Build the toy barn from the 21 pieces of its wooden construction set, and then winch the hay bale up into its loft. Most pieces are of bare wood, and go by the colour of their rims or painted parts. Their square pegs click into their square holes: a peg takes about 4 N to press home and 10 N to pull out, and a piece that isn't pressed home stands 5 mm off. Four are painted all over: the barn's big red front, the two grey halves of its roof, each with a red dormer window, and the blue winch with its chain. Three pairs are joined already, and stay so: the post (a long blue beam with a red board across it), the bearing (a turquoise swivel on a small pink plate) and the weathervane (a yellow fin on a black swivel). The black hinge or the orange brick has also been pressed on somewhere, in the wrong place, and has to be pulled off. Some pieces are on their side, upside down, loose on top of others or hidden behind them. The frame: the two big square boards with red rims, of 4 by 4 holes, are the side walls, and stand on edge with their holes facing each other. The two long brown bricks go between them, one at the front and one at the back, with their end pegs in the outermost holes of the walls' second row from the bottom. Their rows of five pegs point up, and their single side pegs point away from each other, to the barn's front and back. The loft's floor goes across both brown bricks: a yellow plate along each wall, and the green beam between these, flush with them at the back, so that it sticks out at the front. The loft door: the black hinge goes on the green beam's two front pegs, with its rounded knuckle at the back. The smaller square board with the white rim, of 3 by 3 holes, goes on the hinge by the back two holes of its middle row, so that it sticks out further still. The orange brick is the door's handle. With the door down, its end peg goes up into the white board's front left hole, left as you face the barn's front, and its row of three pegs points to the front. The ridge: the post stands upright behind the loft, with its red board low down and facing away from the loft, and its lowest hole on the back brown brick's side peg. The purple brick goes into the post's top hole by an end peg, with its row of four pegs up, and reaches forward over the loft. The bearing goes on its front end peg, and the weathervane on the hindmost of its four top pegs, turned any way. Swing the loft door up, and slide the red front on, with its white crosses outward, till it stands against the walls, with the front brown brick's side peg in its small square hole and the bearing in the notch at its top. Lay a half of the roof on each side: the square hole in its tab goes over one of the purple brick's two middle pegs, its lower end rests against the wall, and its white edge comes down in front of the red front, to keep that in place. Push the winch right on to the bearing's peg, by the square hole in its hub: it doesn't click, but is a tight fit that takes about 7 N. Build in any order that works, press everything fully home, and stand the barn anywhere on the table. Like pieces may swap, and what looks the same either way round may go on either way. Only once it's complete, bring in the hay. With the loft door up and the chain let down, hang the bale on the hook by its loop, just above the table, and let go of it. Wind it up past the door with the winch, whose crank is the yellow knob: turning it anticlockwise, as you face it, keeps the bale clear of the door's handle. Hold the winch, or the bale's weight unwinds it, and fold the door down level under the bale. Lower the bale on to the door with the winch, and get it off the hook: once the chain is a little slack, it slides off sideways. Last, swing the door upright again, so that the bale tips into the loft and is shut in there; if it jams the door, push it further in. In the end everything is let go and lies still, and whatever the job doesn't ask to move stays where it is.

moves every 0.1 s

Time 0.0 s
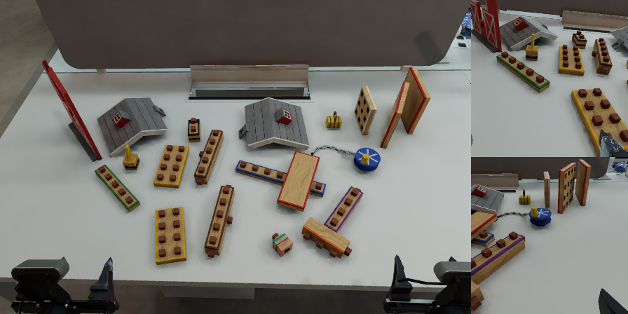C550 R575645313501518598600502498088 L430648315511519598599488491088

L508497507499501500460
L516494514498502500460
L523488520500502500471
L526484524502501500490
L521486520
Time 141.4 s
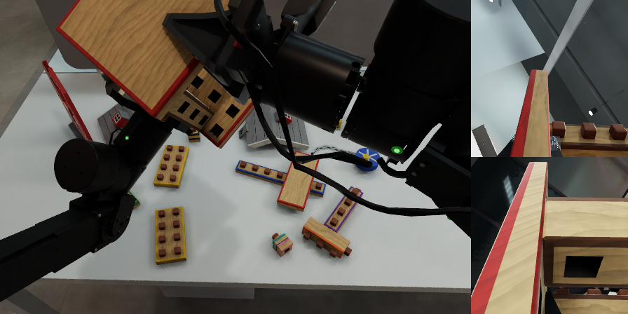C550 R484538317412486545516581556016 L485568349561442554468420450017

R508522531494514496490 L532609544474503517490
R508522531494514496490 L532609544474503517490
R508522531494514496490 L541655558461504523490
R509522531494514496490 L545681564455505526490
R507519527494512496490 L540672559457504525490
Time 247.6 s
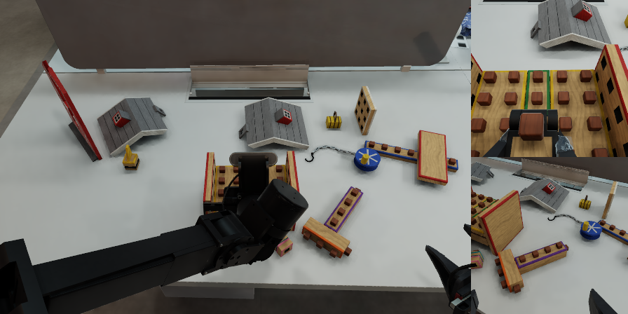C550 R574623311457532584589501546074 L505643348505550586600497496031

L497510497
L497507498
L498506498
L498507498
L498508497
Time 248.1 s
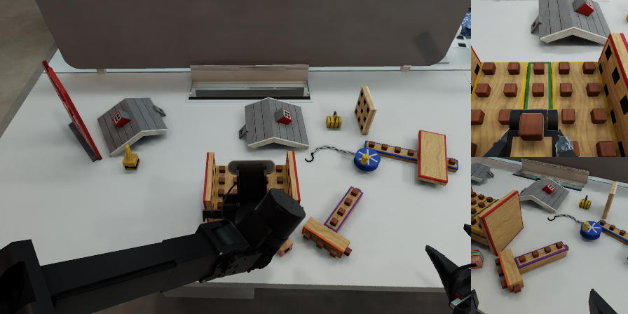C550 R574623311457532584589501546074 L504646347505549587600497496031

L497509498
L497508498
L497505499
L498503500
L498503501
L497503500
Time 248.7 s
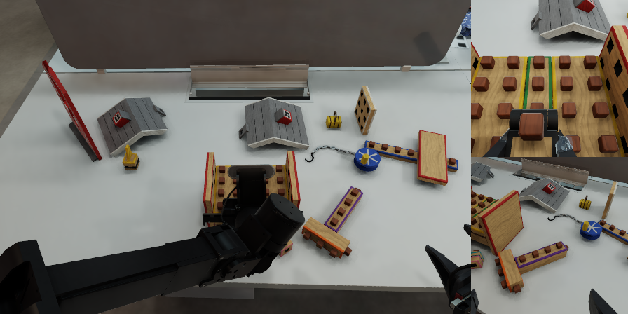C550 R574623311457532584589501546074 L504648347505549587600497496031

L497502500
L498502500
hold
hold
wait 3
L501502500502499501490
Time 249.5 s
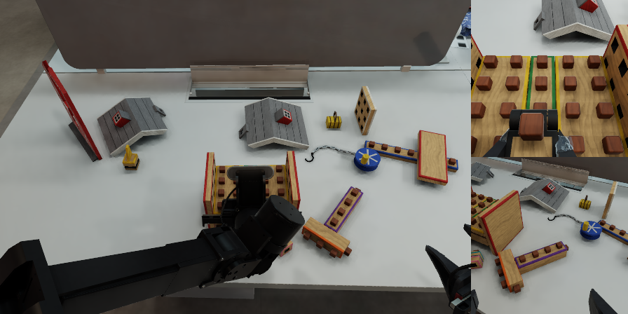C550 R574623311457532584589501546074 L504648347504548588600497497031

L502505499503499501490
L501504499
hold
L500498501
hold
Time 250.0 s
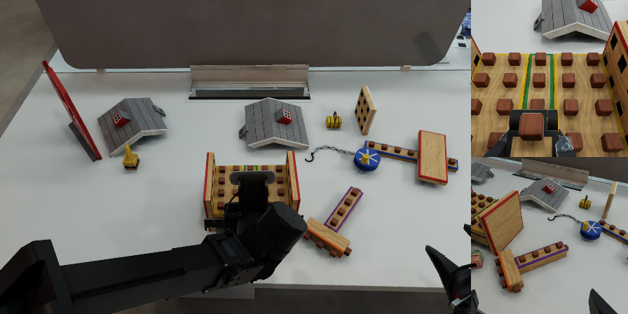C550 R574623311457532584589501546074 L504649346503546589600498498031

hold
L499498501
L499498502
L499498501
L500498501
L500498501
L500498501
L500498501
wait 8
L500502500
L500504500
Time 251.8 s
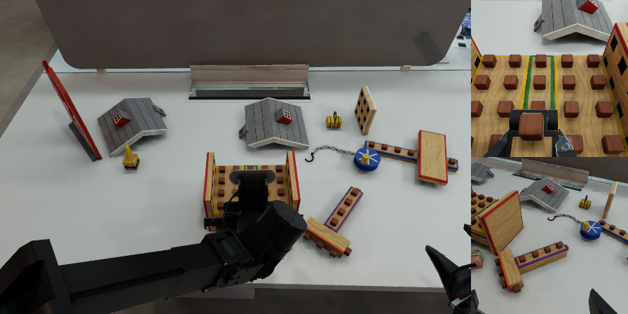C550 R574623311457532584589501546074 L504649347503546589600498498031

L500505500
L500507500
L500508499
L500509499
L499508499
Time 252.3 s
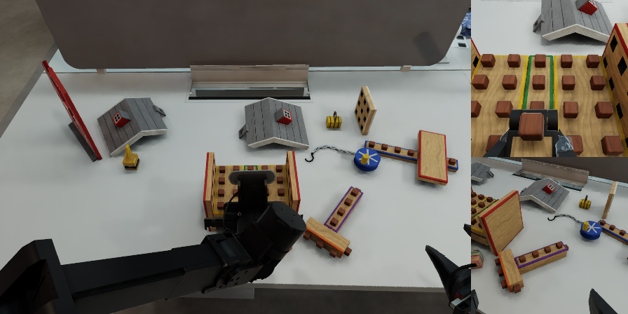C550 R574623311457532584589501546074 L504650347503546589600497498031

L499507499
L500506499
L500506499
L500505499
L500505499
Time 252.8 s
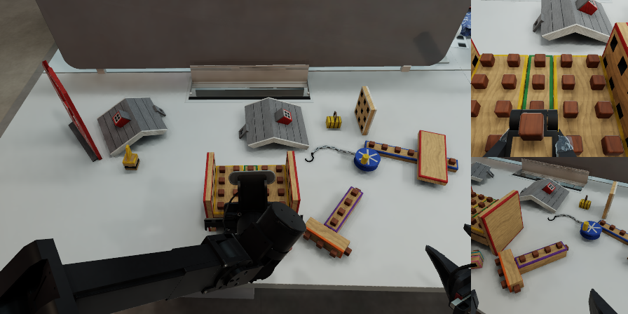C550 R574623311457532584589501546074 L504650347504545589600497498031

L499505499
L499505499
L500505499
L500505499
L500499499
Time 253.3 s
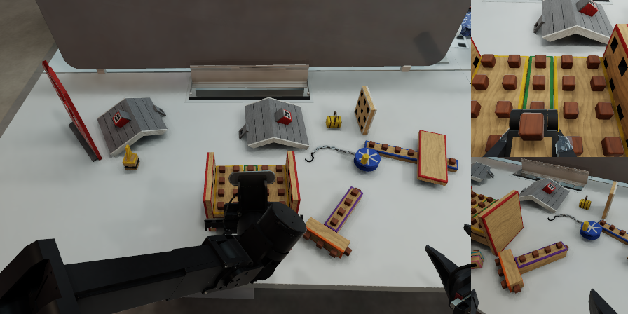C550 R574623311457532584589501546074 L504650347503545589600497498031

L500494499
L499495498
L498495498
L499497498
L499499499
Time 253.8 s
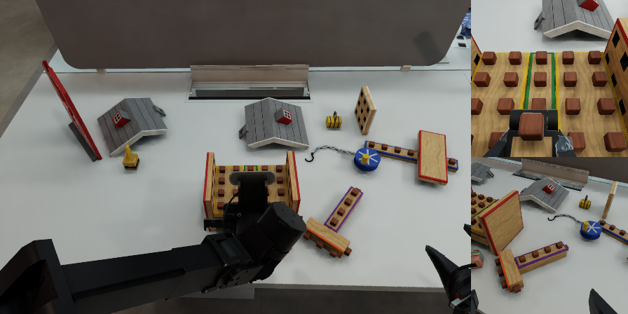C550 R574623311457532584589501546074 L504650346503546589600498498031

L499500500
L500501499
L500502499
L499502499
hold
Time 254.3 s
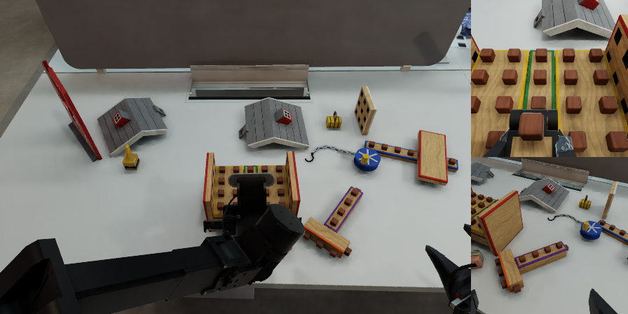C550 R574623311457532584589501546074 L504651346503546589600498497031

hold
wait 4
L498507497499500502490
L496516494497501504490
L494526490493502507490
L492534487490503509490
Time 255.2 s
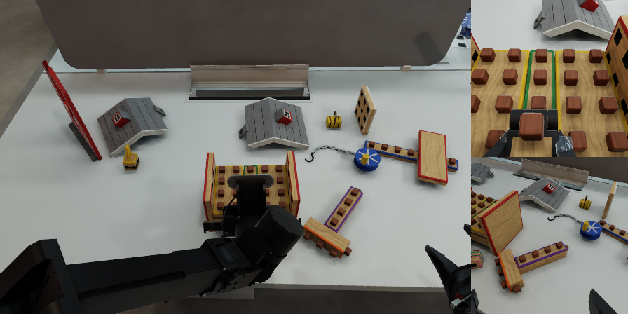C550 R574623311457532584589501546074 L504652346504545589600497498031

L492534487489504510490
L492532488489503510490
L492531488489503509490
L492530488490503509490
L492530488490503509490
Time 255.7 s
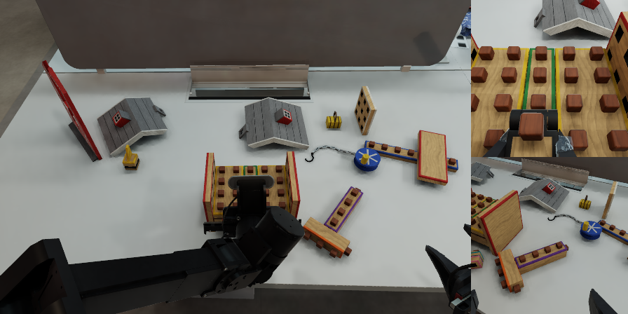C550 R574623311457532584589501546074 L504652346503546589600497498031

L495513495496501504490
L499496501501499499490
hold
L498501499
L498501499
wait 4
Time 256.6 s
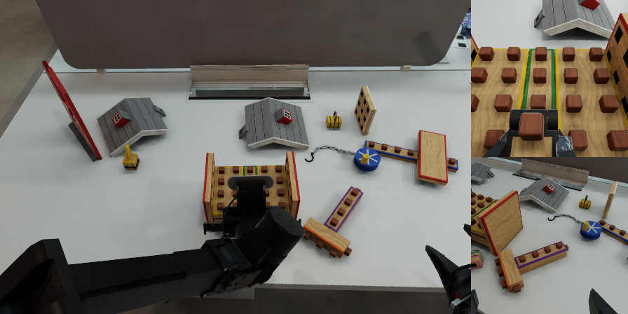C550 R574623311457532584589501546074 L504652346503545589600497498031

hold
L499503500
L499503500
L500503499
L500503499
L500503499
L500503499
L500503500
L499502500
L498509496497502503490
L497516493495503505490
L498516494495502505490
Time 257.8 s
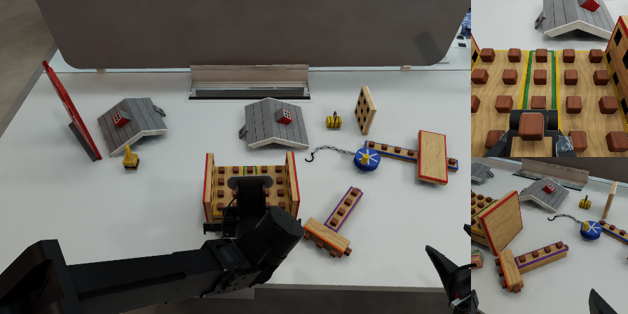C550 R574623311457532584589501546074 L504652346503545589600497498031

L497520492493503506490
L495523491492503506490
L495526490492503507490
L494528489491504507490
L494528489491504508490
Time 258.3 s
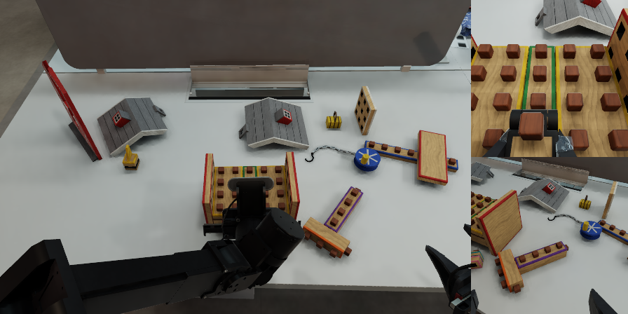C550 R574623311457532584589501546074 L503653346503546589600498498031

L495529488490505508490
L494531487489505509490
L494533486489505509490
L494532487489505509490
L494531487489505509490
L494531487489505509490
L494531487489505509490
L494531487489505509490
L494531487489505509490
L494531487489505509490
L495531487489505509490
L494531487489505509490
L494531487489505509490
L496533486488506508490
L499535485487507507490
L500537484486508506490
L500537484486508506490
L500537484486508506490
L500537484486508506490
L500537484486508506490
L501536484486508506490
L500537484486508506490
L500537484486508506490
L501537484486508506490
L500537484486508506490
L500537484486508506490
L501538484486508506490
L503539484485509506490
L502538484485509506490
L502538484485509506490
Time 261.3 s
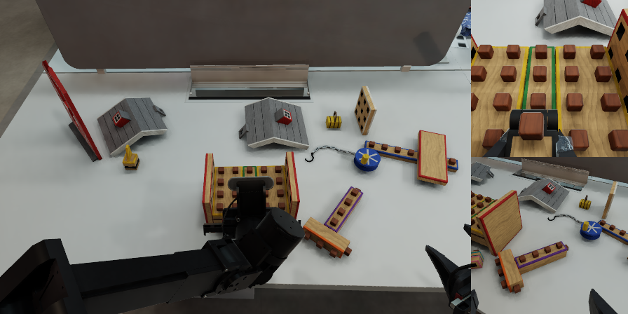C550 R574623311457532584589501546074 L503653346503546589600498498031

L502538483485509506490
L502538483485509506490
L502539483485509506490
L502538483486509506490
L502538483486509506490
L502538483485509506490
L501538484485509506490
L502539484485509506490
L502538483485509506490
L503526488490507504490
L502514492494504502490
L502504497498502500490
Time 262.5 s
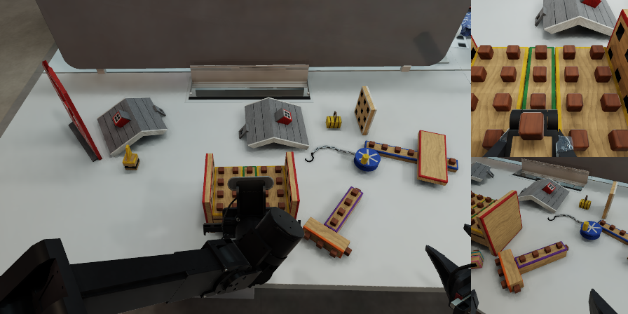C550 R574623311457532584589501546074 L503653346503546589600498498031

L501494501501500499490
L500495501
L500498500
L501498500
L501498500
L501497500
L501498500
L501498500
L500498500
L500498500
L501498500
L501498500
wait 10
R499500499499500501473 L500499501501500500530
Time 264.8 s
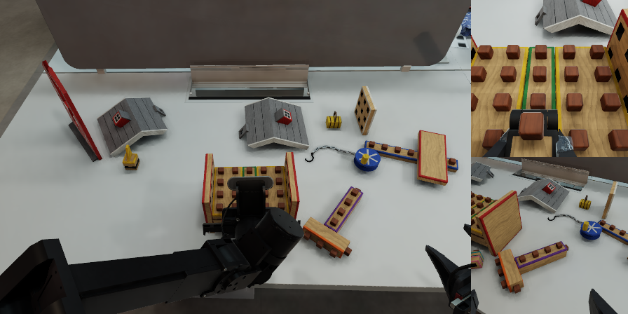C550 R574623311457533584589501546068 L503653346503546588600498497034

R499501498499500501473 L500499501500500500530
R500499502493502505486 L500494494500499499523
R500496507488503510500 L502488487500499497505
R502497512484504512500 L501483481501499496500
R502499513482504512500 L497482478501499497500
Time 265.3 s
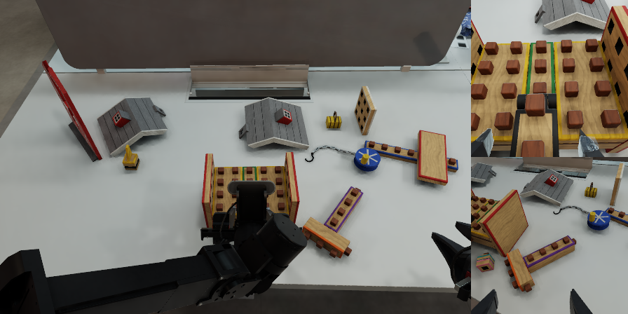C550 R574622315454540580589518542048 L503649340504548588600500496060

R502500513482505511500 L487480479500498498500
R501500513482505511500 L480478480499498499500
R501501508488504507500 L485485488
R500503508488504506500 L480489494498499499500
R500502511485504507500 L473489494497499499500
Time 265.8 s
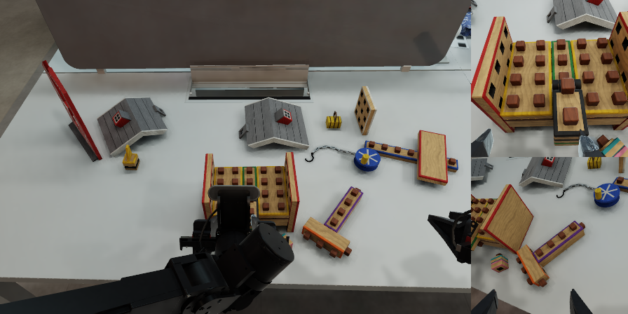C550 R575622320452551571587539531048 L494641332503550587600500496060

R501502509488503506500 L479489496498499498500
R500504508487504506500 L479492497497501498500
R498504511485504506500 L472495496495502499500
R499503509488504504500 L478494498496501499500
R498505509487504504500 L478499501495502499500
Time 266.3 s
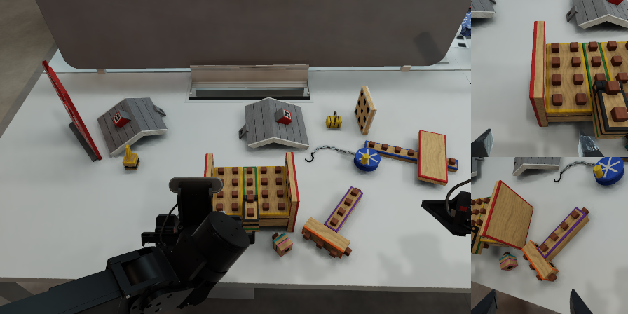C550 R574624326450560563584552518048 L481637330504554584600500496060

R497506512484505505500 L472503502493503499500
R498506509487504504500 L478501503495502498500
R498507508487504503500 L480503504494503498500
R496508511484505503500 L474507506492505497500
R497507508487504502500 L479504505494504497500
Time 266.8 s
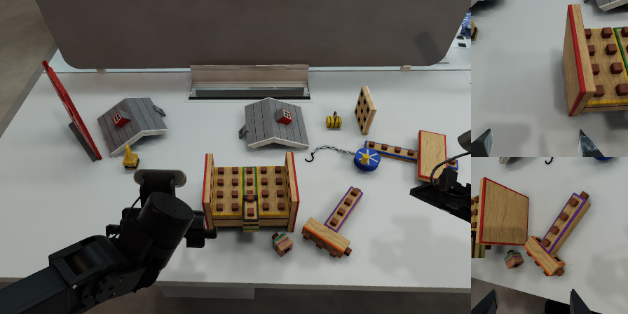C550 R572627331448569551580559501048 L467638332507563577600499493060

R497509507487505501500 L481503503494506496500
R495510510484505501500 L475504503494508495500
R496509508487504501500 L479503503496505496500
R495510507486505500500 L481501500497508495500
R493512510484505500500 L475499498498510493500
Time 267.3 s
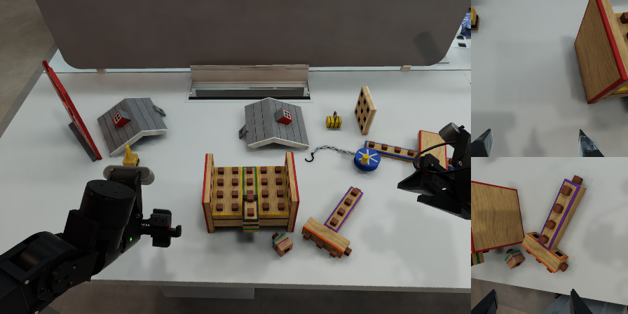C550 R570631336450577539579559483048 L455639332517568571598492484060

R494510507487504500500 L480498500499507495500
R494512506486505499500 L483496496502509494500
R492514509484506497500 L477494492504511492500
R494513506487504498500 L483493496504508494500
R493514504486505497500 L489491494506510495500
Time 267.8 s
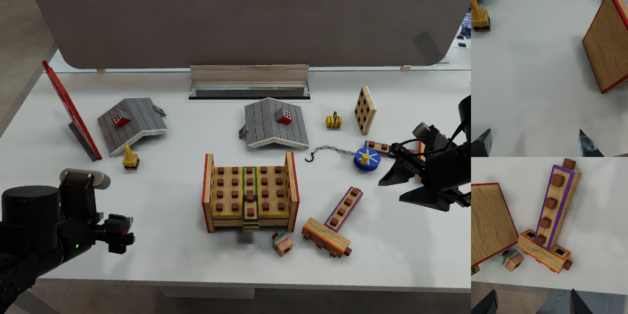C550 R566638341453585524578553467048 L442637329530564571595485474060

R490516507483506495500 L484489490508511494500
R486522507480506494500 L481485488512510494500
R486524505480507493500 L486484487513511495500
R486524504481508491500 L490484487514510496500
R486524503481507489500 L492483487515509497500
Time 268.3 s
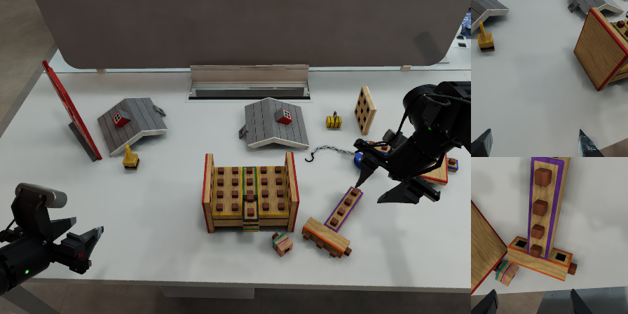C550 R559648346462593502579533448048 L433632323541549577591486460060

R487524500482507489500 L494484488515508498500
R489522498485506489500 L497486490513507499500
R491518497488505490500 L499488492511507499500
R494514496491503492500 L499489494509505499500
R497512495494503494500 L500491495507504499500
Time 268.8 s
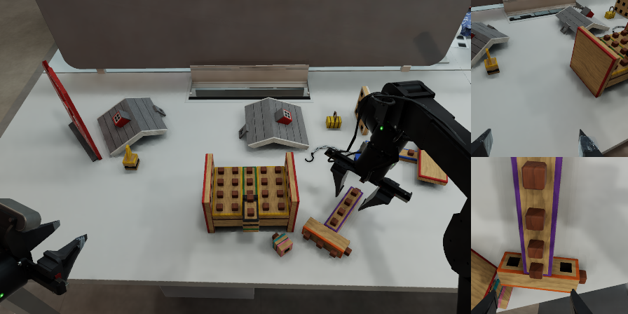C550 R553658347474596487578513439048 L430627318546536581588494453060

R499509496495502495500 L501493496506504499500
R499508496496501495500 L502494497505504499500
R499507496496501496500 L502495498504503499500
R499506497497501496500 L501494498504503499500
R500506497497501496500 L501494498504503499500
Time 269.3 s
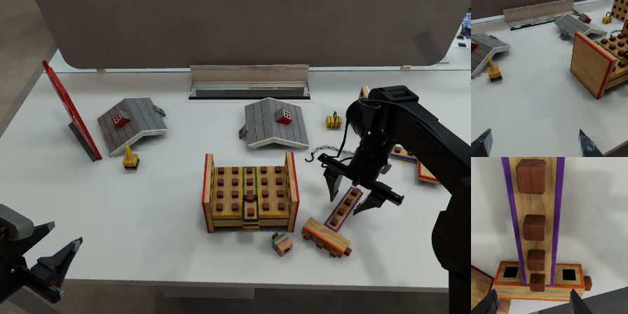C550 R551662347477596483577507437048 L429625316547532582587498451060

R499506497497501496500 L502494498504503499500
R501504497498501497500 L502495499503503498500
R502501497 L502497500502502498500
R503500497 L503497500501502498500
R503499497 L502497501501502498500
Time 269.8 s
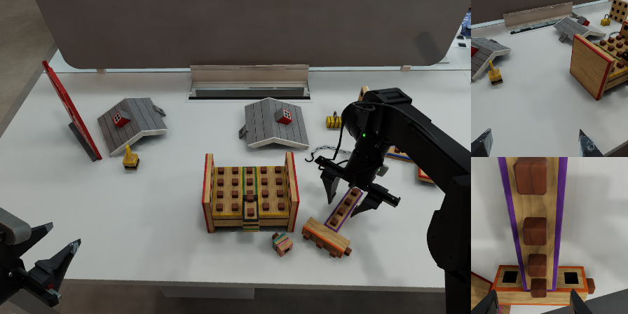C550 R550663346479596482577505436048 L429625316548530582587499450060

R503499497 L502497501
R503499497 L502496501
R502499498 L501496501
R501499498 L500498501
R501499498
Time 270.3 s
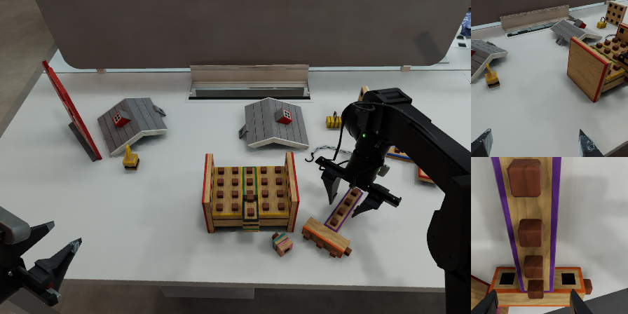C550 R551664346480596481577504436048 L429624316549529582586498449060

hold
hold
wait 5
R498509499
R497516497
R496519498500500499500
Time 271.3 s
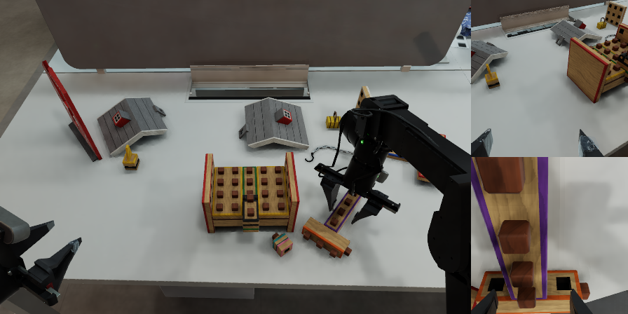C550 R551667344481596479577501436048 L429624316549529582586498449060

R497511502
R497509502
R498510501
R498510500
R498509501
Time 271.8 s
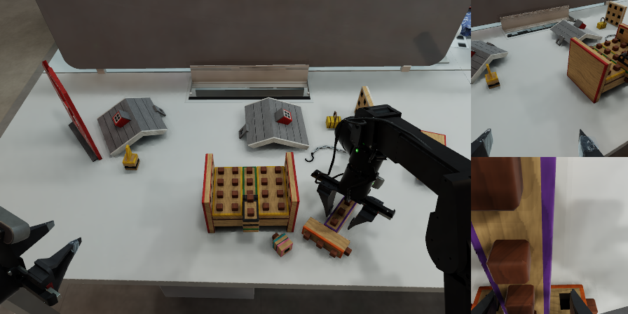C550 R550671343481596479577501436048 L429624316549529582586498449060

R498509501
R497508501
R497508501
R498506501
R499503502
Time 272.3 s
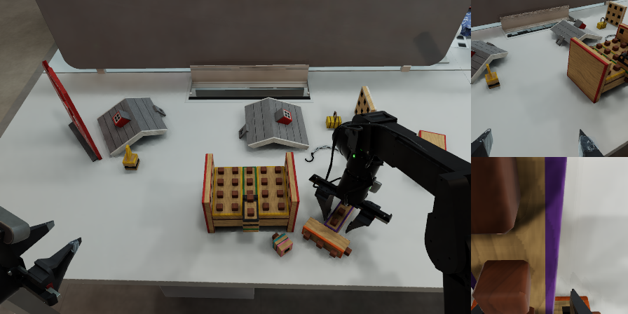C550 R549674343481596480577501436048 L429624316549529582586498449060

R499502502
R499502502
R499501502
R499501502
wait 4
R500501500499500500460
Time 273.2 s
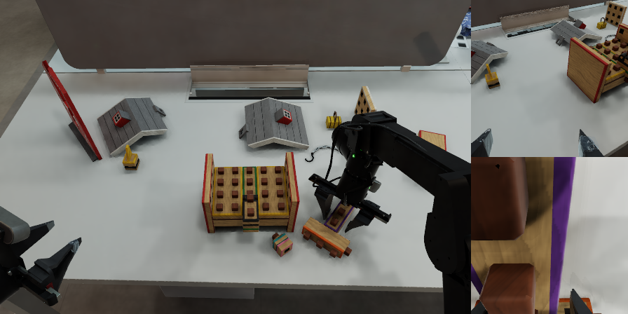C550 R549674343481596480577502436041 L429624316549529582586498449060

R500501500499500500460
R500501499499500500467
R500500499500500500470
R500500499500500500470
R501501499500500500470
hold
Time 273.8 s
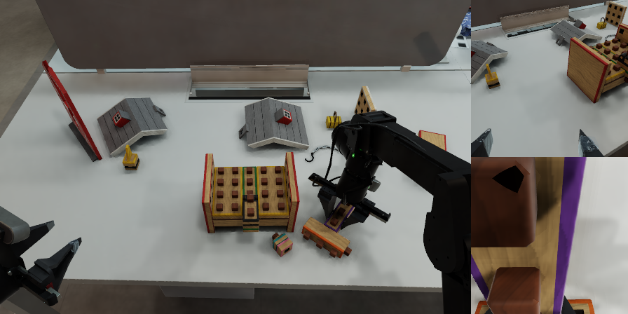C550 R549675344481596481577502436031 L429624316549529582586498449060

hold
hold
hold
R499489497500500501490 L505499506500500501500
R498478496502500502490 L509499512501501502500
R497465494504500502490 L510499516
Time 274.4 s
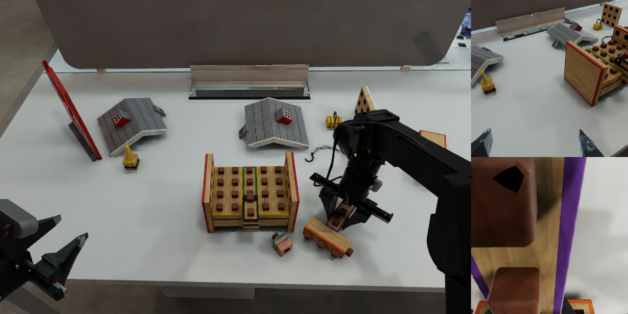C550 R549671343481596481577503436031 L432623319551528581585500447060

R496457496506500503490 L509500516501499502500
R496461495505500503490 L508500514501499502500
R497462493506501503490 L511498513503499500500
R496460491508501503490 L514496514504498499500
R496458490508500504490 L515494515504498499500
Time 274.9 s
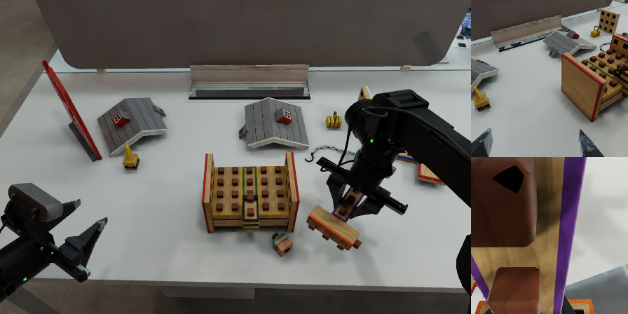C550 R548653339478597491577511437031 L440621325553525581583503445060

R496459488509500504490 L515491514505498497500
R496461485509500505490 L517490512505498496500
R496461486510500505490 L517489511506498496500
R489462492513500507490 L522485509507498493500
R482462497516500510490 L526482508507499491500
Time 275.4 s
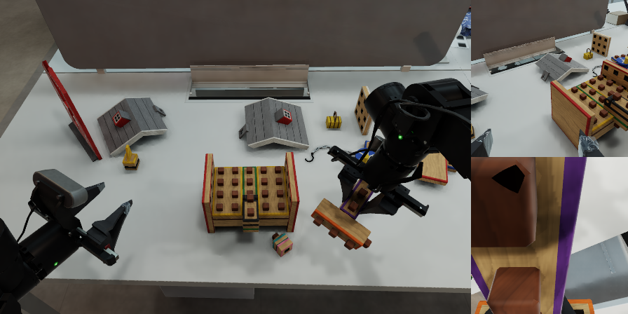C550 R547637333473596506576525440031 L451616329556514582582501443060

R473470511518499512490 L525480505507499489500
R468478523518498513490 L522481502507499489500
R474487522513498511490 L514487502504498492500
R474484522513498511490 L512488500504498491500
R470481523514498512490 L514487498504499490500
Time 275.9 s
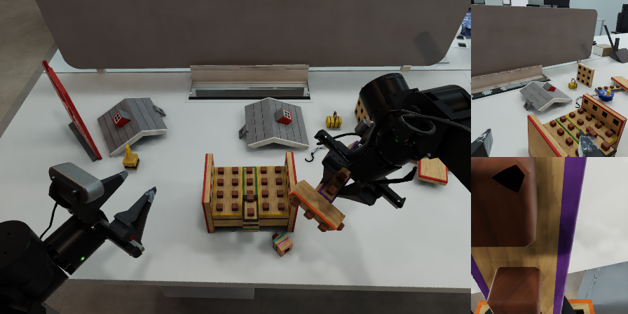C550 R535631340459588524572547449031 L462608329559499581581494442060

R472481521513497512490 L512488498503499491500
R471478519513496513490 L511487498503500491500
R468475520514496513490 L513488496503500490500
R471476517513496512490 L510490497502499491500
R471474515513496513490 L511490498502500491500
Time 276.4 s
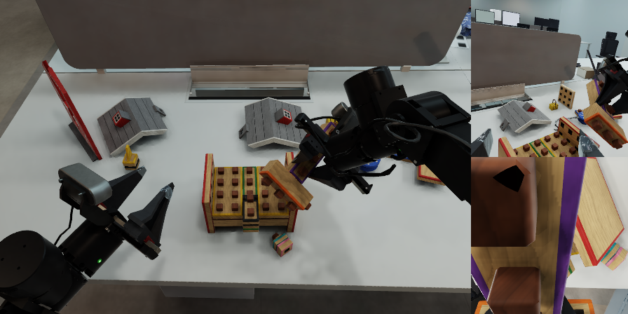C550 R523626347445576535565565460031 L470602327561487578577485438060

R469472515514495514490 L513490500502500489500
R472472512513495512490 L511492500502500491500
R471468510514494513490 L514496507502500491500
R469465509515494515490 L519500513501500491500
R473467508513494513490 L515500511501500492500
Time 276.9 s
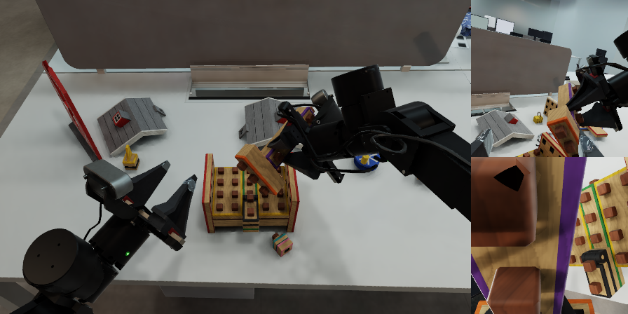C550 R511618351432561541556579475031 L479602329562479576572476435060

R475466505513494513490 L512498510502499493500
R476466504512494512490 L511500511503499494500
R476466503512494512490 L511504511502499495500
R482471502510495509490 L506500507502499496500
R486474501509496508490 L503498504502498496500
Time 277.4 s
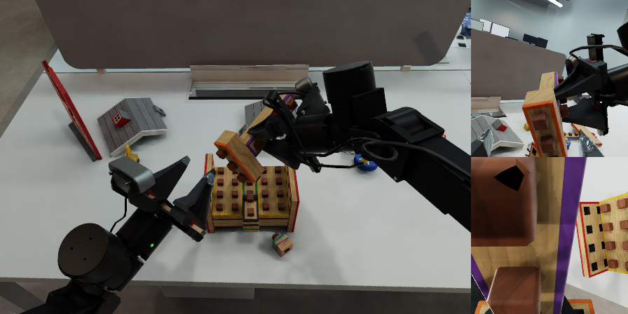C550 R503611353423548542547587487031 L485604333561474575570473434060

R487476500508496508490 L503499504501498497500
R488475499508496508490 L503502504
R489475499508496507490 L501501503500499498500
R491476499508496506490 L501500503
R491477499508496506490 L501500503501499497500
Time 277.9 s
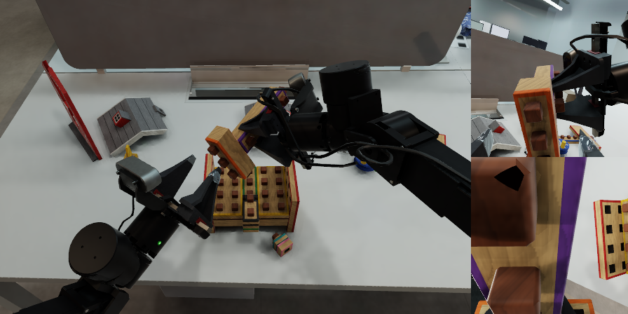C550 R499608352419542542543590493031 L487605335561473575569471434060

R491477499508496506490 L501501503501498498500
R491477499507496506490 L501501502
R493479499506497506490
R495481500506498505490 L498499501
R496483500506498504490 L498498501
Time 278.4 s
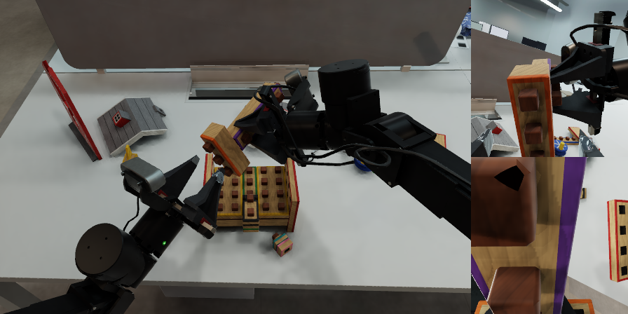C550 R497606352417538541540592496031 L488606335560472575568470433060

R497484500505498503490 L498498501
R497483500505498503490 L498499501
R497484500505498503490 L498499501
R498486500504499503490 L498499501
R499490500503500502490
